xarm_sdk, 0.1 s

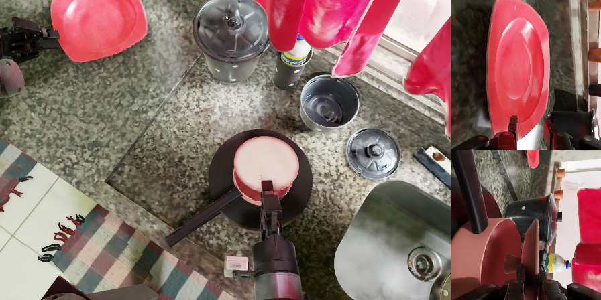R 462 96 355, 78 55 -31, 25 18 95, 14. L 509 712 279, 75 -48 -46, 39 -25 89, 30. Camera 296 83 1108, 24 16 -96, 55 -84 0
right.set_servo_cartesian([462.3, 96.3, 355.0, 108.1, 0.3, 125.3])
right.set_gripper_position(137)
left.set_servo_cartesian([508.5, 711.7, 279.2, 117.5, -0.4, 57.4])
left.set_gripper_position(289)

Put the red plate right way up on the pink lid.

right.set_servo_cartesian([462.4, 96.2, 355.2, 108.0, 0.4, 125.3])
right.set_gripper_position(0)
left.set_servo_cartesian([510.8, 770.1, 246.5, 119.7, -0.1, 57.4])
